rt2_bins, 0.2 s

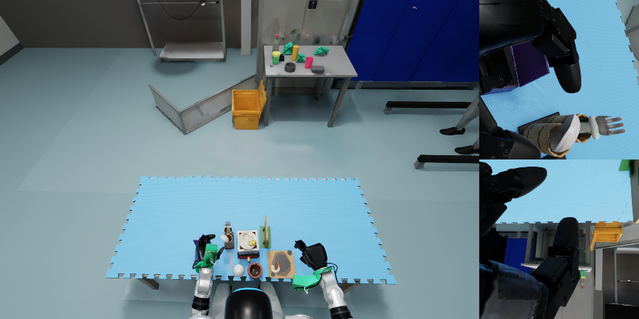R 276 -216 188, 46 25 -85, 74 42 52, 39, tips -3 58 135, -5 105 133, -43 38 56. L 336 131 151, 58 -67 -47, -77 -63 -6, 56, tips 8 -53 135, 5 -115 137, -38 -38 67. Camera -45 6 1182, 64 2 -77, -1 -100 -3

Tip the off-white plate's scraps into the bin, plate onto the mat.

0 128 128 128 128 128 128 146 128 128 128 128 128 128 128 128 128 117 121 134 168 113 106 83 128 130 128 127 126 128 128 128 128
